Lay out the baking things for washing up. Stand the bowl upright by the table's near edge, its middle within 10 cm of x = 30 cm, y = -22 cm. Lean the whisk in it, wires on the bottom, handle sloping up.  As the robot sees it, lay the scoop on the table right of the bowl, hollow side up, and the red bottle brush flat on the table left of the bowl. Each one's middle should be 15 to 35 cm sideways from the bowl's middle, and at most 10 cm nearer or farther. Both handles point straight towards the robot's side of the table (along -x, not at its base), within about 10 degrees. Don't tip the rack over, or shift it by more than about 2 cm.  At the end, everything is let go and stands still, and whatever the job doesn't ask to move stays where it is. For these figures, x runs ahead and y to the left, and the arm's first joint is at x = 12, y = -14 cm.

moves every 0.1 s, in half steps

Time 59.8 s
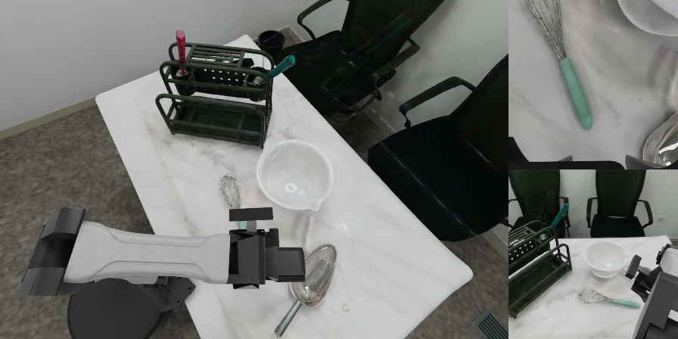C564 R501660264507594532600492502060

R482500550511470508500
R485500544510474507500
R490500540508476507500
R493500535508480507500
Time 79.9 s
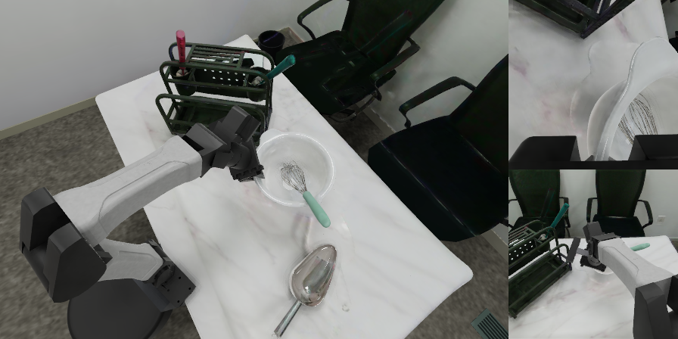C564 R505648317540586533588454513012

hold
R478506490499502502490
R456508481499506502490
R432510466499510502490
R418518449498514504490
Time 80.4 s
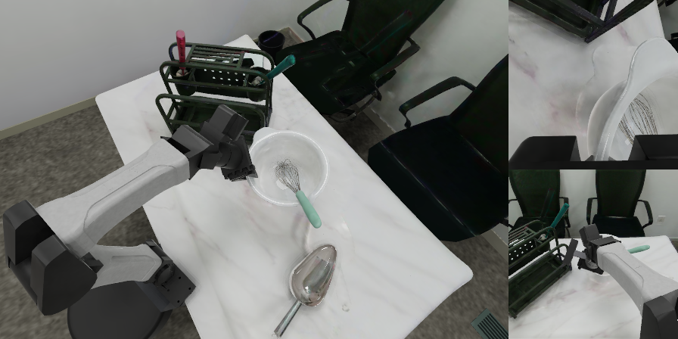C564 R498646316542584535587452511012

R436524450495514504490
R437528443493514505490
R436530438492516507490
R426530431492514507490
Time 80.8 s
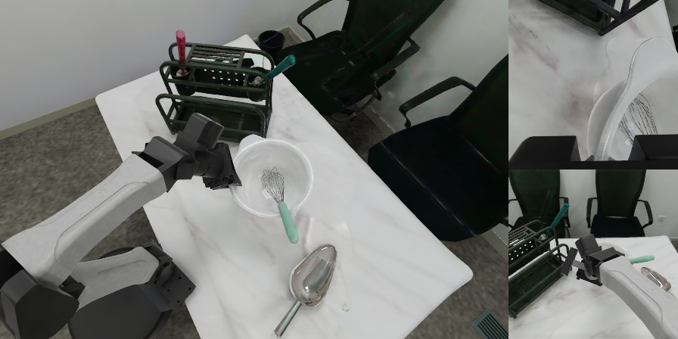C564 R488646310543584533588453506012

R429528430493516505490
R430528428493518505490
R433530430491518504490
R435532426491520504490
